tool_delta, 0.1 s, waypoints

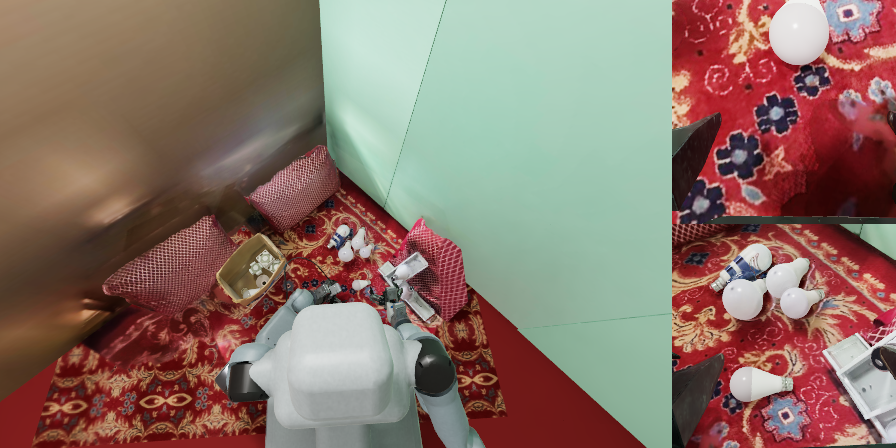R 193 1260 265, -19 60 78, 97 2 23, 101. L 20 1413 261, 58 77 28, 45 -1 -89, 101. Camera 1484, -1 91 41, 100 1 0

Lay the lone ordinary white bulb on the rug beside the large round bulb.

L523498524492499511500
